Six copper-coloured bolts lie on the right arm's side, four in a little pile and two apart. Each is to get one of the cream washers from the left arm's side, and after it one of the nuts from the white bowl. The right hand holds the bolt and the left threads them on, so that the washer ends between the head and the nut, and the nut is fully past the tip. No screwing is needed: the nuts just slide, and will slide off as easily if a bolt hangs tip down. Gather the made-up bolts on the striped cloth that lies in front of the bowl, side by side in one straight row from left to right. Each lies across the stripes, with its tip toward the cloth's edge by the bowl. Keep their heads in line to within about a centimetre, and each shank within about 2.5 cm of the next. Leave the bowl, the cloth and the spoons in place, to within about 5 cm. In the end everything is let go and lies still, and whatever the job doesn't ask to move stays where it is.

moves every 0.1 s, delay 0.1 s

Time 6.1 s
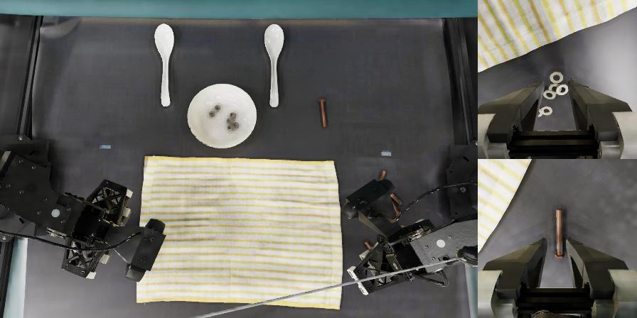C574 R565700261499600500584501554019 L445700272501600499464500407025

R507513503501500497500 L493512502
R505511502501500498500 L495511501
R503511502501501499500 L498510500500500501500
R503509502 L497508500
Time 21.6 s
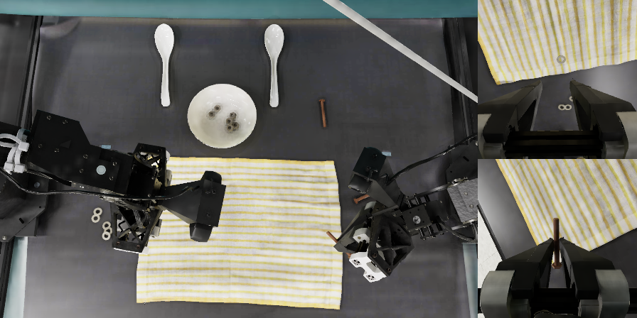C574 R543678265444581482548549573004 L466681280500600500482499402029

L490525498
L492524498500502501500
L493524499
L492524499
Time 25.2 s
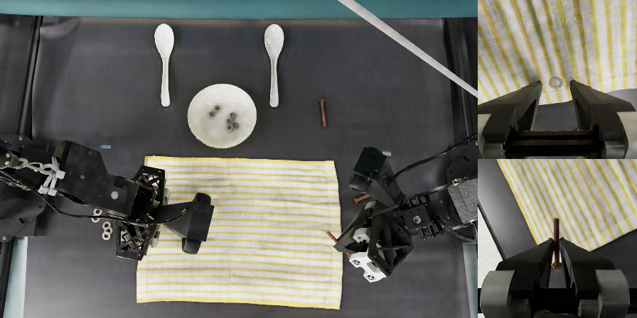C574 R543678265444581482547549573004 L462703279501600500479500402029

L499502500
L499502500
L499502500
L499502500
L499502500
hold
L499502500
L499502500
L499502500
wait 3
L499501500500500501470
L499502500500500501470
L499501500500500501484
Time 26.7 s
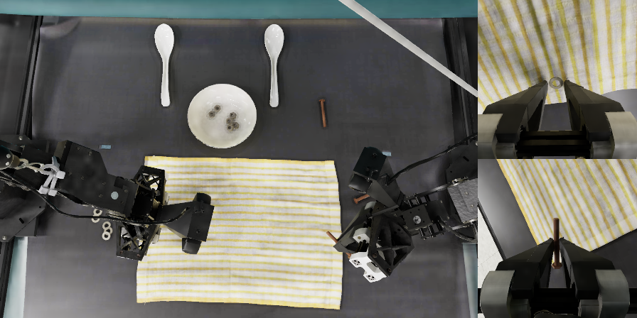C574 R543678265444581482547549573004 L462703279501600500480500402014

L499501500500500501486
L499502500500500501486
L499502500500500501486
R495494505501499504497 L504494499500500499490
R489487510503498509497 L509486498499500498490
R479488517505497514497 L509477501499499498490
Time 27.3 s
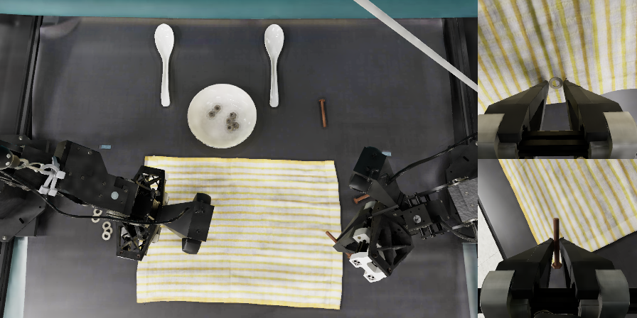C574 R541676266441579482544550574004 L462703279500600500480500402014

R472494521507497516497 L510470503499498497490
R469499523507498517497 L512462505500498497490
R469503524508498516497 L514457506500497497490
R469504523509498517497 L516455506500497498490
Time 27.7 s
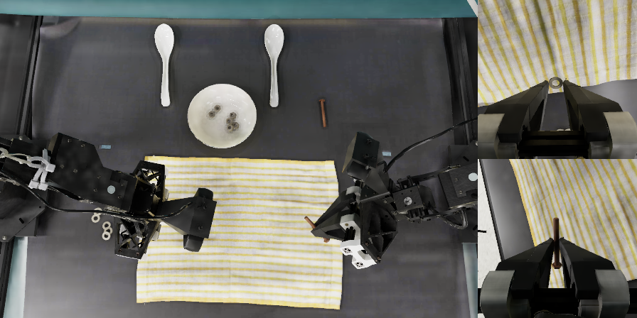C574 R531672272427567485531552580004 L463695279500600500481500402014

R468504522510497518497 L516457507500497499490
R469505522512497517497 L519458507500496499490
R469506521513497517497 L521459508500496499490
R468505522513499517497 L525460509500496499490
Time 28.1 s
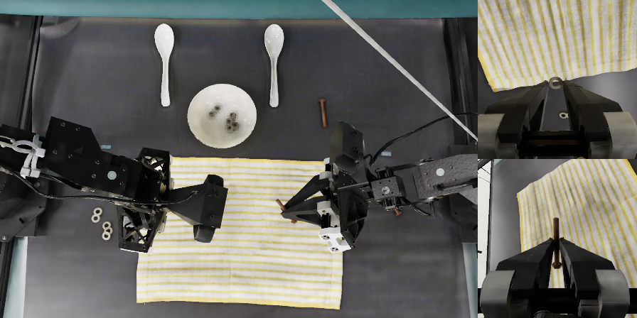C574 R518673280414549490515544588004 L468681281498600500484500401014

R466504523513500518497 L527462510500496499490
R466504522514501518497 L529466512500495500490
R466504522514501518497 L529468513500495500490
R471504521515501518497 L533470514500495499490
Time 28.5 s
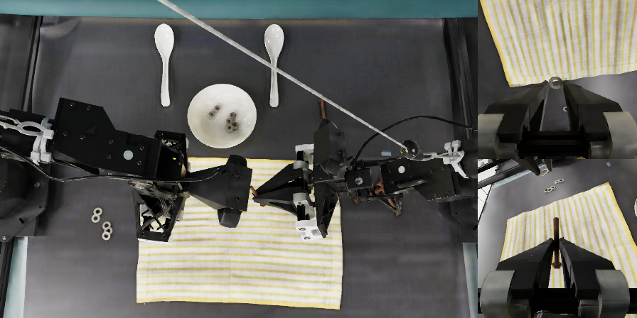C574 R508675286406533495507533594004 L476672284497600500488500401014

R476503518514501517497 L533474514500495499490
R485502512509501512497 L524480510500496498490
R491501509508501510497 L522486510500497498490
R493500507509501509497 L522489510500497499490
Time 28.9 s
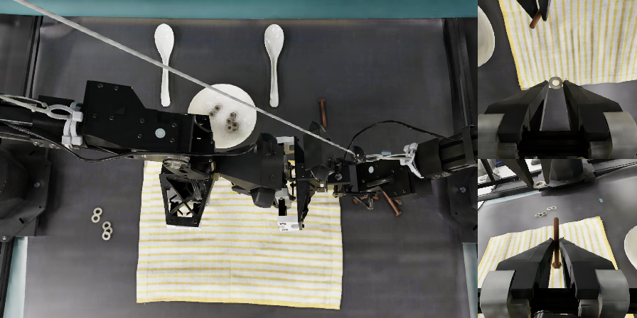C574 R500676290401516499502519598004 L485666287496600500493500400014

R495500507508501508497 L522489510500497499490
R496500507506502507497 L518490509500497498490
R497500507504502505497 L513491507
R498500506504501504497 L511492505
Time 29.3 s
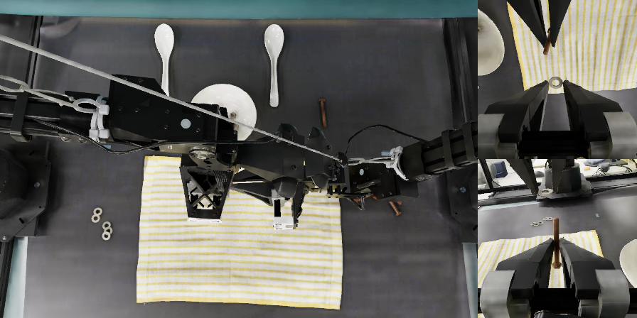C574 R498676291400507500501510599004 L491665290495600500495500400014

R498500505504501504497 L510494505
R498500505504501505497 L510495506500498499490
R499501505504501504497 L511495506
R499500505504501504497 L511495506
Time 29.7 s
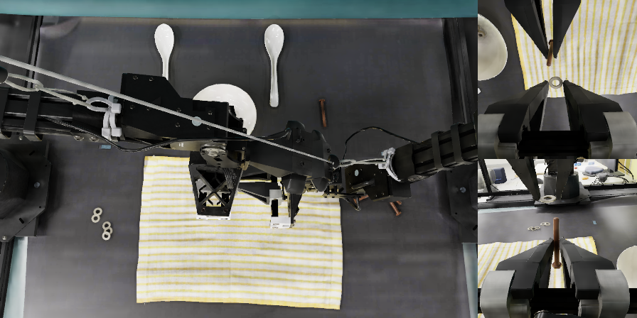C574 R497676292400502500501506600004 L493666291495600500496500400014

R498499505504502504497 L510494506
R499499504503501503497 L507493505
R500499504 L505491503
R501499504 L503491503
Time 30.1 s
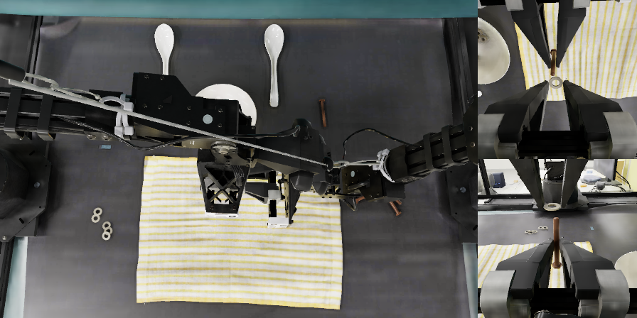C574 R496676292400498501501502600004 L495667291494600500497500400014

R501500503 L503491503
R502500503 L503491503
R501499503 L503491503
R501501502 L503492503
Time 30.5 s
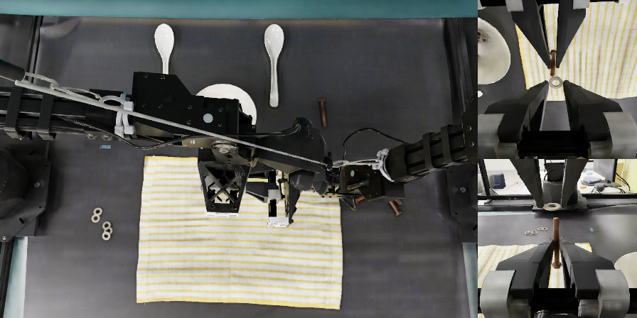C574 R496676293400498501501501600004 L496666292495600500497500400014

R501501501 L501494502
L501495501
L500495499
L500496500
